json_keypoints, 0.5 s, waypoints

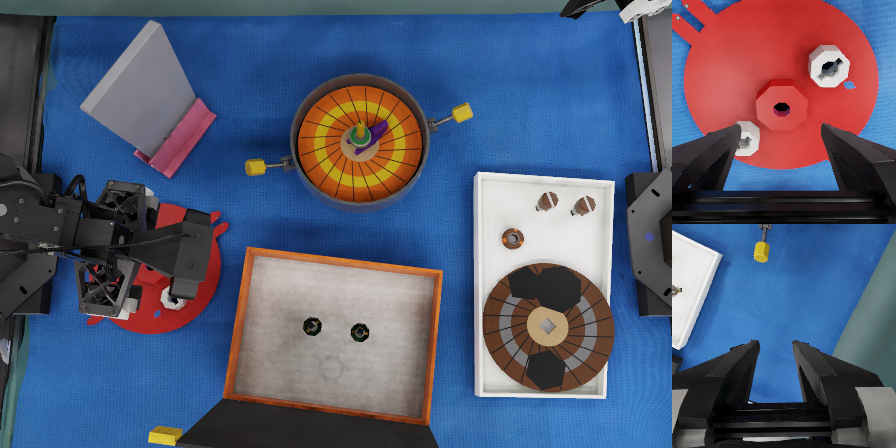R 217 -224 244, -11 27 -96, 91 41 0, 25. L -28 251 59, -1 0 -100, -99 13 1, 60. Camera -141 -7 792, 21 2 -98, 1 -100 -2
{"right": {"points": [230.5, -256.3, 358.6, 196.1, -233.5, 243.7, 237.3, -215.1, 243.9]}, "left": {"points": [-27.1, 251.0, 179.1, -67.7, 256.0, 59.3, 12.0, 245.6, 58.9]}}

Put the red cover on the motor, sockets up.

{"right": {"points": [230.5, -256.3, 358.7, 195.6, -233.7, 243.8, 237.8, -214.7, 244.0]}, "left": {"points": [-27.7, 249.9, 142.8, -69.1, 255.0, 23.1, 12.0, 244.3, 22.5]}}
